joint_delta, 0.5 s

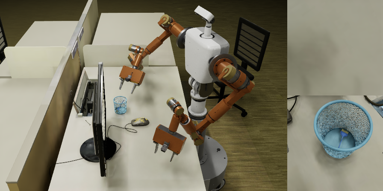R joints 134 -80 -107 -118 34 101 15, 446 -131 145, 55 42 -73, 64 -77 4, 84. L joints 51 105 -105 -116 16 135 -37, 426 457 91, 25 1 -97, 63 -76 16, 84. Camera 914 1469 1237, -29 -77 -56, -94 35 0

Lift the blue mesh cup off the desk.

R516503455498524466512500
